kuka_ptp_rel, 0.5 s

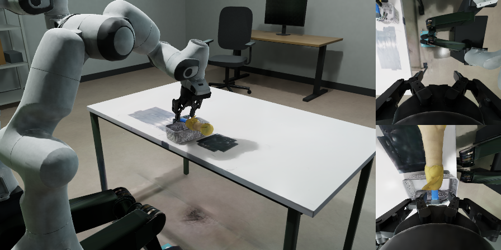R joints 7 27 4 -97 18 128 57, 670 -73 106, 4 29 -96, -98 21 2, 60. L joints 0 -42 -1 -140 -1 98 45, 329 238 315, 1 0 -100, -100 2 -1, 85. Camera -228 -992 608, 65 65 -39, 71 -71 -1

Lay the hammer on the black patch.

R: PTP_REL {A1 0.11, A2 0.57, A3 0.12, A4 -0.10, A5 0.03, A6 0.70, A7 0.01}
